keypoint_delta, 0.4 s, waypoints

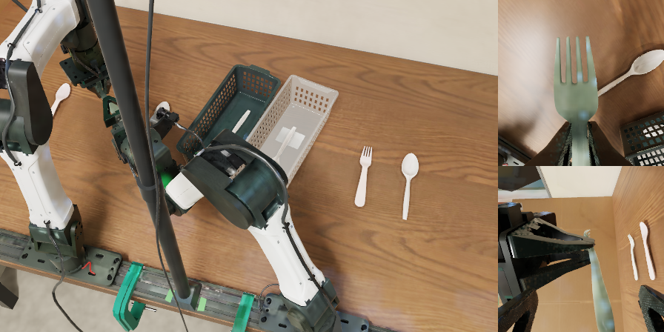R -278 799 641, -58 -1 82, -1 100 0, 78. L -311 798 701, 0 100 0, 82 0 58, 14. Camera 977, 0 84 54, 100 0 0

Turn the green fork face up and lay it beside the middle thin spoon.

R501505503498498500500507498 L500500499489500493512500509
